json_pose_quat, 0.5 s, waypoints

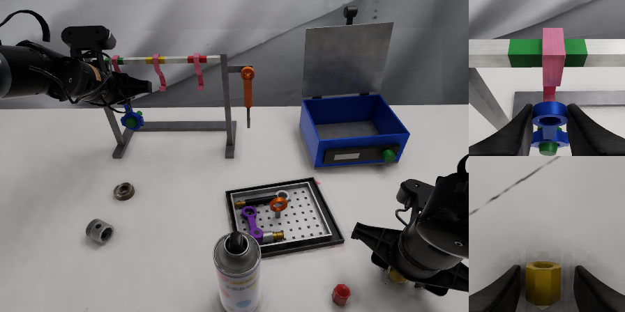R 248 -244 17, 21 -15 -97, -57 -82 1, 42. L 557 234 164, 79 -3 -61, -4 -100 0, 28. Camera 16 -12 480, 73 4 -68, 1 -100 -5
{"right": {"position": [0.248, -0.244, 0.017], "rotation": [0.042, 0.946, -0.295, 0.125], "gripper": 0.042}, "left": {"position": [0.557, 0.234, 0.164], "rotation": [0.009, 0.898, -0.016, 0.441], "gripper": 0.028}}

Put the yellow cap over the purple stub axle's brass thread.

{"right": {"position": [0.250, -0.244, 0.017], "rotation": [0.032, 0.947, -0.295, 0.124], "gripper": 0.015}, "left": {"position": [0.557, 0.233, 0.164], "rotation": [0.008, 0.897, -0.014, 0.442], "gripper": 0.017}}
